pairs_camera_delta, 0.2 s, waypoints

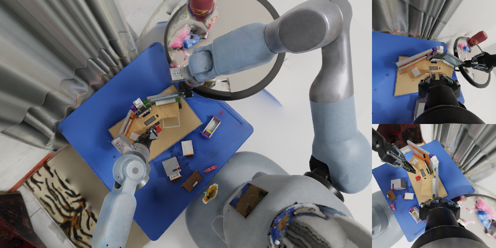R -28 -118 1148, -27 20 94, -20 -97 15, 10. L -128 13 1132, 14 -42 90, 78 -51 -36, 16. Camera 1304, 0 -15 -99

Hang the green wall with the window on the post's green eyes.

R: position x=-1 y=-3 z=+0 rotation rx=+0.4 ry=-0.2 rz=+0.2 grip=-10
